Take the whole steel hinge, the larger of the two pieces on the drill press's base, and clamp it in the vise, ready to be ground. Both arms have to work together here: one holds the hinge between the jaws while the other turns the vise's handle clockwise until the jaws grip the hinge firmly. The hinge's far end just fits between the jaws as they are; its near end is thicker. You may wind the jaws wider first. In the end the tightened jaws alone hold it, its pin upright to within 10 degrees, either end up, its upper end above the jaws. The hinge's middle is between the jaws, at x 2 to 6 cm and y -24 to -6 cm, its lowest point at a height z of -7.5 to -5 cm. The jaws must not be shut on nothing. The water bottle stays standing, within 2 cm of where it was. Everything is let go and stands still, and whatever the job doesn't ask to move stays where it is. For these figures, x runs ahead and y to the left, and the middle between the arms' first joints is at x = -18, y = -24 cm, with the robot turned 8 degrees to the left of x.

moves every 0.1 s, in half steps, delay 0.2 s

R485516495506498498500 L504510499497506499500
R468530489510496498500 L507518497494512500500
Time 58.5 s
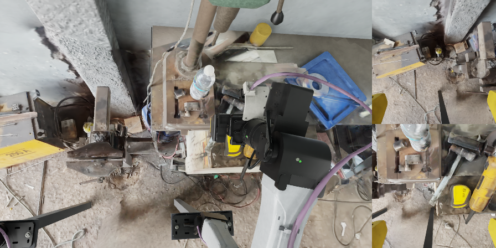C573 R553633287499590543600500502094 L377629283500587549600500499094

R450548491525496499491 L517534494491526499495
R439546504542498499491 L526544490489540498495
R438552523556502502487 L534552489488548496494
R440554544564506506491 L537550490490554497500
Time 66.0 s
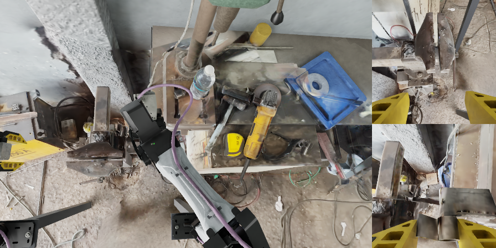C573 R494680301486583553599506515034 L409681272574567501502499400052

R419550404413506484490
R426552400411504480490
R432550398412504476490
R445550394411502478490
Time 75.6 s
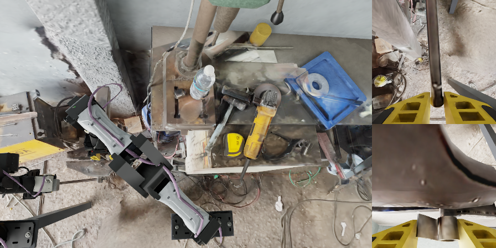C573 R460709272499588452600505506034 L405746251547588502506499400012

L559394516505510524490
L571400514502508523490
L581402512498506522490
L592406510496504523490
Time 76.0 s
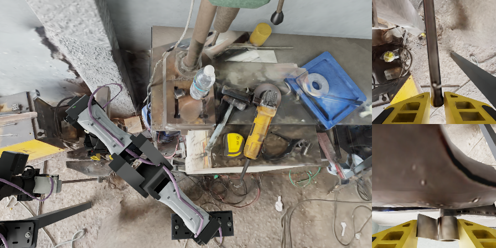C573 R460709272499588452600505506034 L406732251521598503503503400012

L600410511495502521490
L606416509495500521490
L610424508494498519490
L598442506495496508490
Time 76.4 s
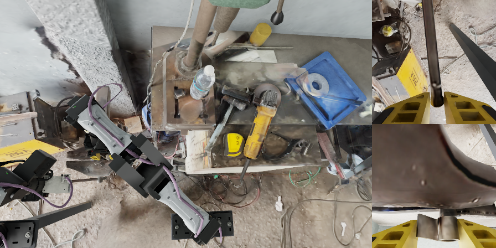C573 R460709272499588453600505506034 L411719251491600501501501400013

L585458504496494495490
L572476505498496484490
L564486506498498477490
L560492505500500477490
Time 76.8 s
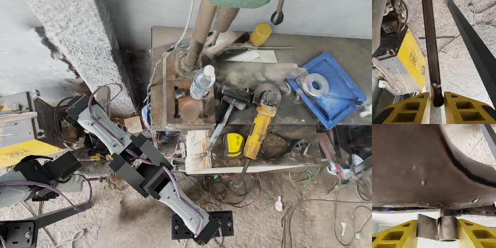C573 R460709272499588453600505506034 L417711251473596499503500400013

L557494504500500477490
L557494504500502477490
L557494504500502477490
L557494504500502477490
L557494504500502477490
L557494504500502477490
L555494505497502475490
L555494505497502475490
L555494505497502475490
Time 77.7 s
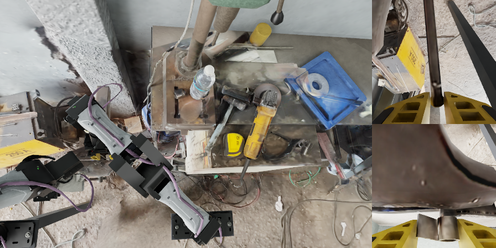C573 R460709272499588453600505506034 L418710251472596499504500400012

L557494504499502475490
L500500500500500500490
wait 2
L505500502
L511496502500500496490
L518490502500500494490
L529482502500502489490
L542474503499502485490
L553468504500502483490
L563462504499502479490
L563464504499504479490
L561468503498504477490
L553474504498506477490
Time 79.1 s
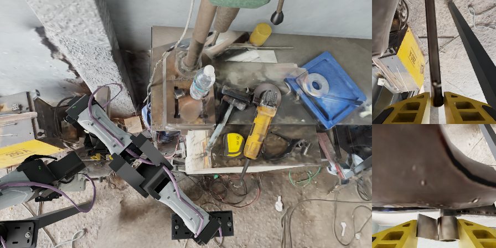C573 R460709272499588453600505506034 L419709251472596499505501400012

L548478503499506479490
L546480504499506479531
L546480504499506479531
L541480506502506482523
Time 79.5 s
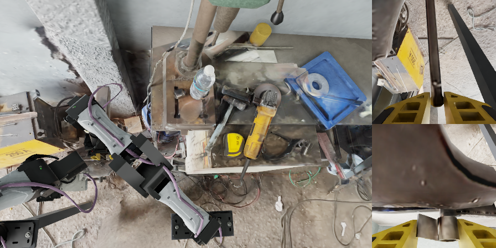C573 R460709272499588453600505506034 L422707251474596499506500400016

L517482511505504492500
L504484511506502498500
L497490510
L484500504504498494500
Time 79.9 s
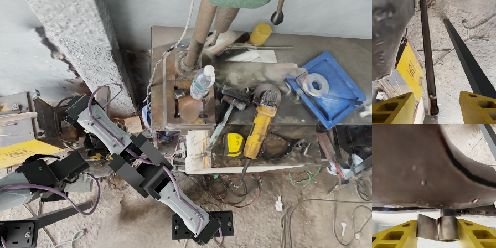C573 R460709272499588453600505506034 L428706251484599497504498400042

L473508497503496484500
L477524496503496456500
L487538499501494434500
L512536504503498411500
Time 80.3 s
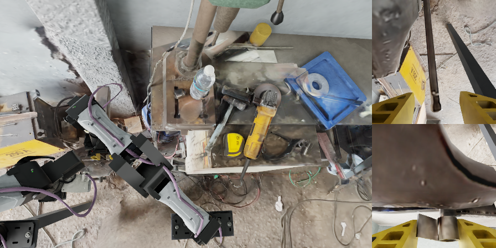C573 R460709272499588453600505506034 L428705251488599499503500400042

L536524510505502400500
L556506513510506390500
L565492514511510382500
L564478512514512390500
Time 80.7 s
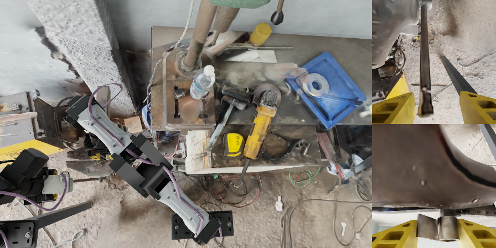C573 R460709272499588453600505506034 L422711249527596498512494401042

L562468511516514396500
L555462509521516407500
L544460509521514415500
L536458510523512431500
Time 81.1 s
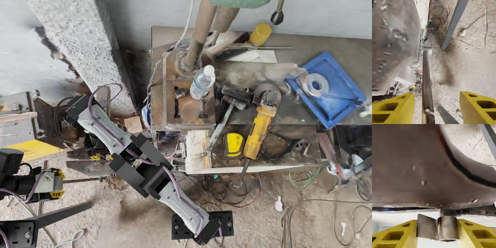C573 R460709272499588453600505506034 L428712250569572500511490401042

L529458508522510445500
L521464505520508463500
L513476500512506474500
L506486493505504485500
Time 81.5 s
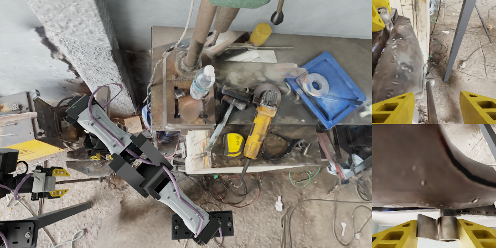C573 R460709272499588453600505506034 L432708252587548502505495400042

L503494490500502489500
L500496489497500493500
L500498489497500493500
L498500490496500495500
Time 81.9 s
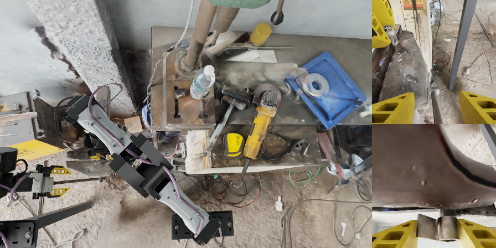C573 R460709272499588453600505506034 L433706253590543503503500400042

L500500494
hold
hold
hold
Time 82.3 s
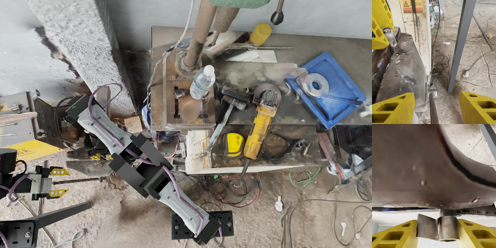C573 R460709272499588453600505506034 L433706252591541502503499400042

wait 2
L491508499
L482514498497500499500
L471520498
L467520497500502496500
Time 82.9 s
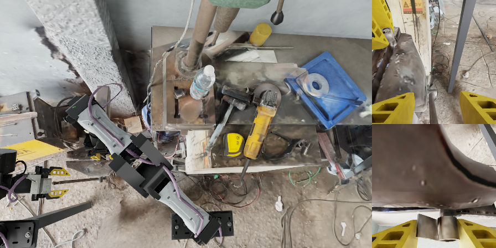C573 R460709272499588453600505506034 L433706251591540502503499400042

L471516496502504495500
L476514488502506495500
L488506485500508496500
L497500486501506497500
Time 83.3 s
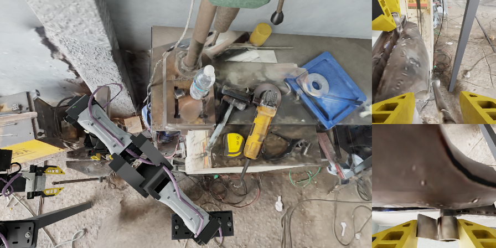C573 R460709272499588453600505506034 L427710253592539505506498400042

L502496489499504498493
L501494491497502499493
L501496491497502499486
L502496493497502499486
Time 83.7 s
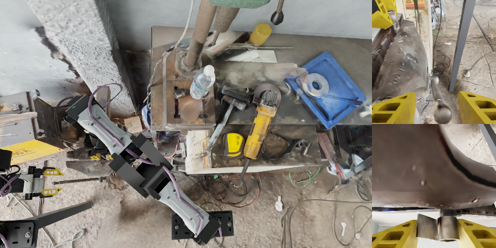C573 R460709272499588453600505506034 L426711252592538503504500400038

L501496497497502499486
L500496500497500499486
L501498502499500498488
L501498497497500499491
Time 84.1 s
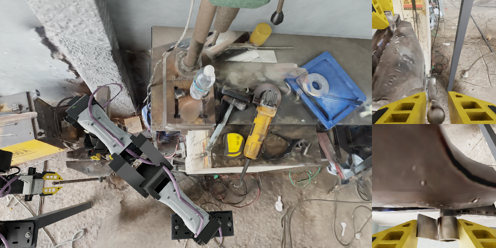C573 R460709272499588453600505506034 L426711251592538502503499400017

L501498497497500499491
L501498497497500499495
L501498497497500499495
L501498497497500499495
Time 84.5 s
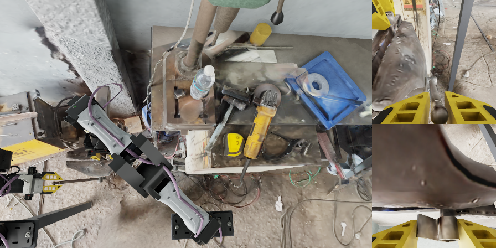C573 R460709272499588453600505506034 L426711252592538502503500400014

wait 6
L514486492501502497490
L530472489505506496490
L557456493505506507490
L585444498505508513490
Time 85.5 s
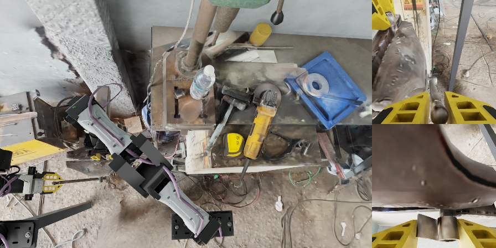C573 R460709272499588453600505506034 L427710252592539502502501400014

L606442503497502520490
L614450502481494524492
L616468501477488530495
L615480504477486536495
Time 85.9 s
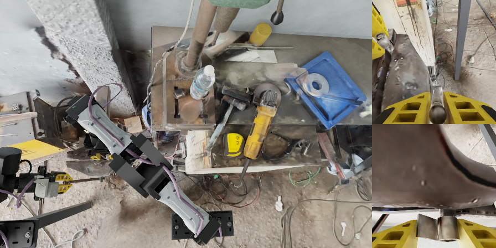C573 R460709272499588453600505507034 L438704252585553501495511401012

L615498504479482540490
L611510505481480541490
L614526506483480541490
L612538507485480540490
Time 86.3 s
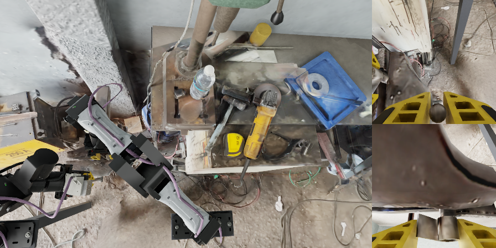C573 R460709272499588453600505507034 L453702252572569500493507400012

L608552509487478539490
L602564511489478538490
L592574510491476538490
L583582511494476536490
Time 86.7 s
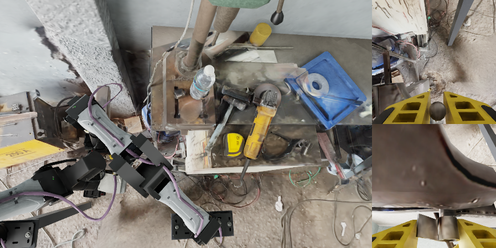C573 R460709272499588453600505507034 L472708253549587499492503400012

L568588511497476533490
L562592511499478530490
L551596511500480528490
L543598512501480525490
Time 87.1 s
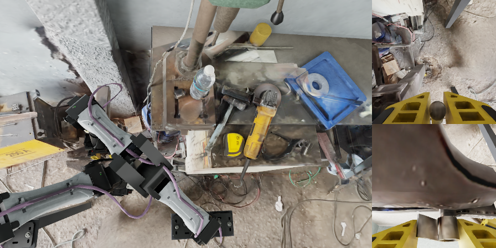C573 R460709273499588453600505507034 L484720253529596497494499400012

L534600511502482523490
L528600511504484522490
L519602510504484522490
L512602510506486521490
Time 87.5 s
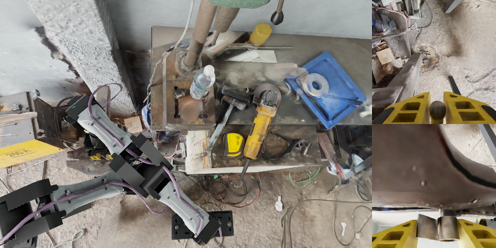C573 R460709273499588453600505507034 L490732253513599496496497400012

L506602511508486521490
L502600510508488521490
L493602511508490521490
L489602511510490522490
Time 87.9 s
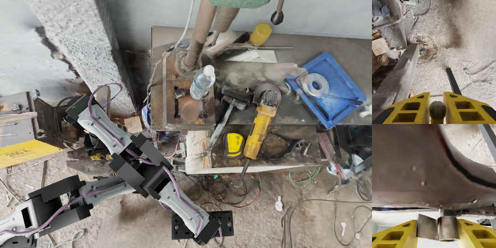C573 R460709273499588453600505507034 L492745253501600495498495400012

L480602510510492522490
L474602510510492522490
L474588510511492519490
L471576509511494517490
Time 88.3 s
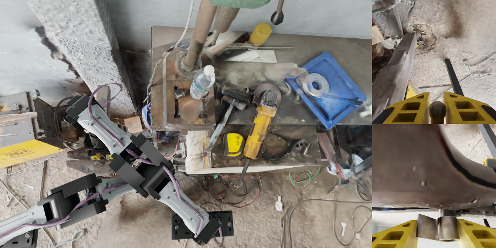C573 R460709273499588453600505507034 L491755253491599494500494400012

L478556508512494510490
L484544508511494507490
L486538509513494506490
L486538509513494506490
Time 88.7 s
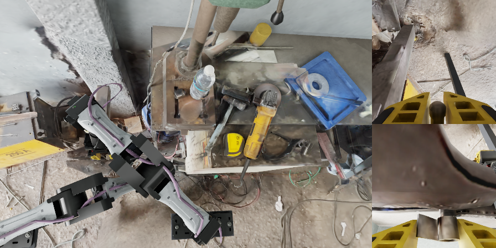C573 R460709273499588453600505507034 L488762253484598494501494400012

L486538509513494506490
L486538509513494506490
L488534509512494504490
L493524509510496503490
L496512508506496500490
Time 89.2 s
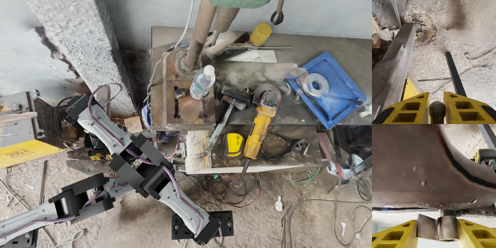C573 R460709273499588453600505507034 L487764253482598495501495400012

L500506506504496499490
L502504506
L502504506
L502504506
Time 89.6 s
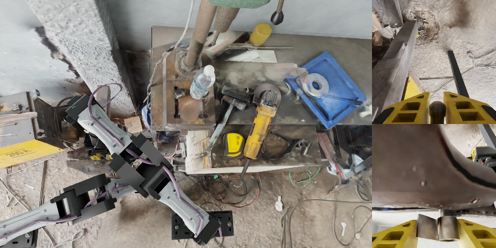C573 R460709273499588453600505507034 L486766253481598497501498400012

L503504503
L503502501
hold
hold
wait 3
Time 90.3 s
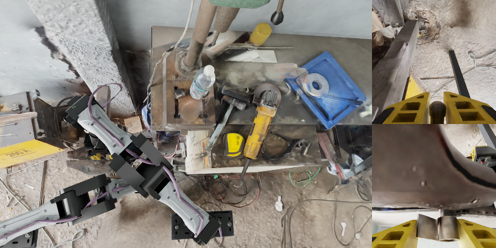C573 R460709273499588453600505507034 L486767253480598498501498400012

R499500498499502498530 L502500499500496500529
R499500498499502498530 L503500501500496500529
R499500498499502498526 L503496501500504500521
R497496503 L504486500497516499500
R496492508 L510480503497520499500
R497492510 L510480503497520499500
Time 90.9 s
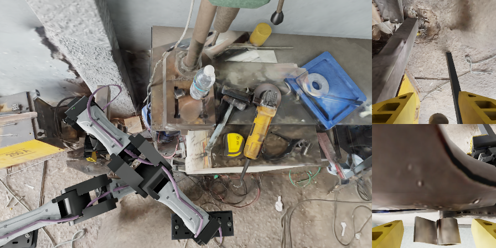C573 R460710271501588452600503507063 L485769253480598498511501401040

R497478516506500504500 L512464504497518497500
R497466525506500504500 L512448504497514497500
R497446533512500504500 L515424505499512496500
R495434538517498504500 L517402504500510496500
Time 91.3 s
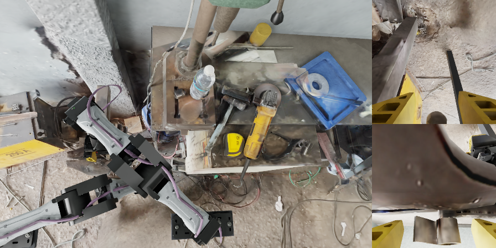C573 R460710271501588452600502506063 L485769253479598498507499400040

R504428539524498502500 L519394495500508494500
R508416544533498503500 L517396483500508496500
R507416542536500504500 L511418479499506496500
R502416540536500506500 L505438474497506499500
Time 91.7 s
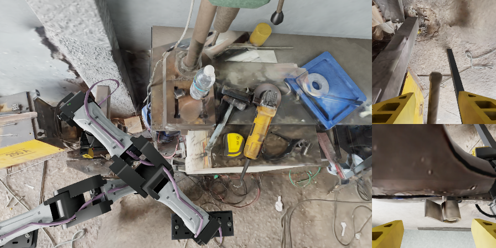C573 R459704274501590456600503507063 L486758253480598498506500400040

R501438532529500504500 L503462480
R500460523520500503500 L501474487
R501472521516500503500 L504478494
R498474518512500504500 L506478498
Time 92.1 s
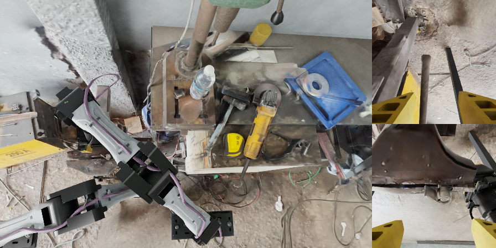C573 R460696278500594466600502507063 L486751250480598498505499400040

R498474518512500504500 L508478499
R497474516512500504500 L510478498
R497474514510500505500 L510480498
R496476512508500505500 L508484499
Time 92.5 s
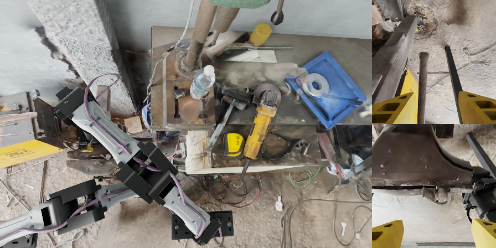C573 R460696278501594467600501507063 L486750250480598498505499400040

R495484510506500504500 L504492499
R496496506
R497502503 L497504499
R498504501 L497504499
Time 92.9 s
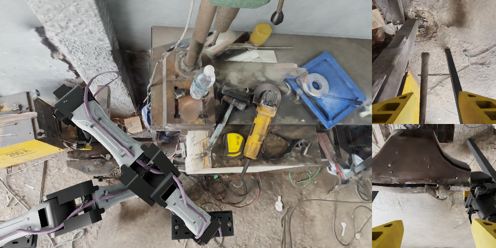C573 R460692280499596471600503507063 L487748250482598498504499400040

R498504501 L500504500
R500506500 L500504500
R500506500 L500504500
R500506500 L500504500
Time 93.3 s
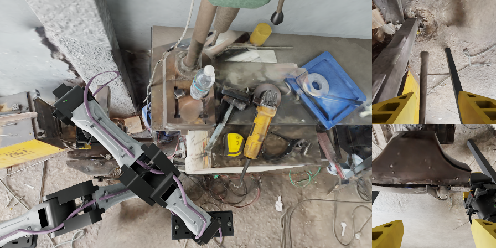C573 R459692280499596472600503507063 L487748250481598498503499400040

R499506498
R499506498
R499506498
R500506500
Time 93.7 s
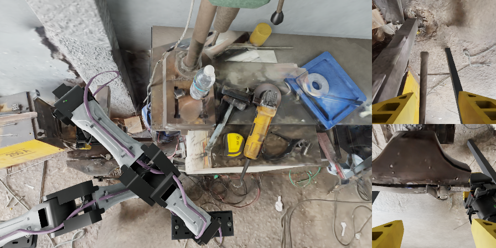C573 R459692280499596472600503507063 L487748250481598498503499400040

R500506500
R500506500
R500506500
R500506500
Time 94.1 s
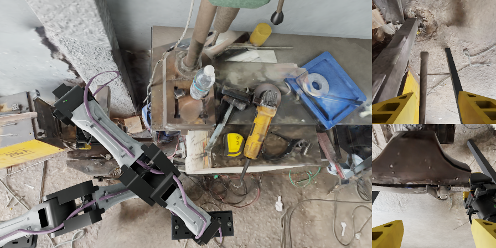C573 R459692280499596472600503507063 L487748250481598498503499400040

R500506500
R500506500
R500504500
R502504499
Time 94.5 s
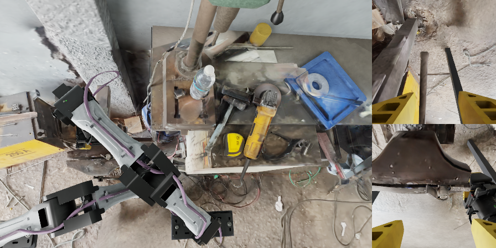C573 R459692280499596472600503507063 L487748250481598498503499400040

R502504499
L497504499
done
